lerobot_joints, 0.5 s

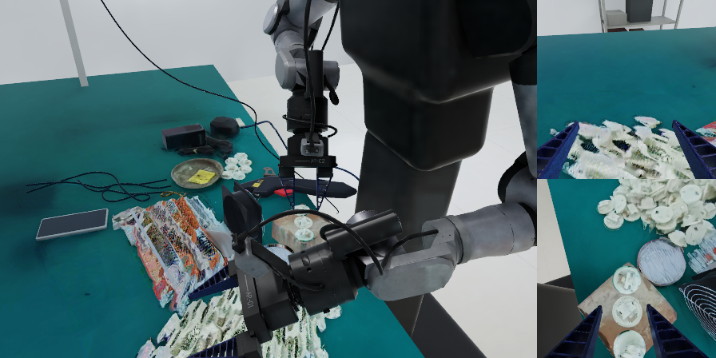R joints -19 -58 68 -140 -19 54 -78, 160 -44 91, 19 57 -80, 95 -32 0, 51. L joints 11 14 -8 -106 13 12 91, 442 210 125, 95 -16 -28, -17 -99 1, 103. Camera 465 609 611, -27 -80 -53, -95 32 0
{"right_j1.pos": -18.9, "right_j2.pos": -58.4, "right_j3.pos": 67.5, "right_j4.pos": -140.4, "right_j5.pos": -19.4, "right_j6.pos": 53.6, "right_j7.pos": -78.0, "right_grip.pos": 49, "left_j1.pos": 11.1, "left_j2.pos": 14.1, "left_j3.pos": -8.3, "left_j4.pos": -106.0, "left_j5.pos": 13.3, "left_j6.pos": 12.1, "left_j7.pos": 91.4, "left_grip.pos": 100}

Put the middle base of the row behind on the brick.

{"right_j1.pos": 2.0, "right_j2.pos": -94.3, "right_j3.pos": 61.4, "right_j4.pos": -140.7, "right_j5.pos": -10.5, "right_j6.pos": 9.5, "right_j7.pos": -76.4, "right_grip.pos": 49, "left_j1.pos": 11.1, "left_j2.pos": 14.1, "left_j3.pos": -8.3, "left_j4.pos": -106.0, "left_j5.pos": 13.3, "left_j6.pos": 12.1, "left_j7.pos": 91.4, "left_grip.pos": 100}
